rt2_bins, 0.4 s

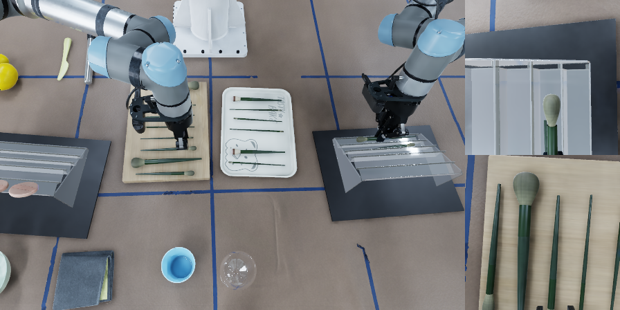R 471 -83 63, 3 3 -100, -100 -8 -3, 27. L 482 469 82, 26 1 -97, -97 -4 -26, 9. Camera 847 -13 808, -40 8 -91, 6 100 6

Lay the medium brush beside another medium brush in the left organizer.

0 128 129 129 128 126 129 175 128 128 128 128 128 128 255
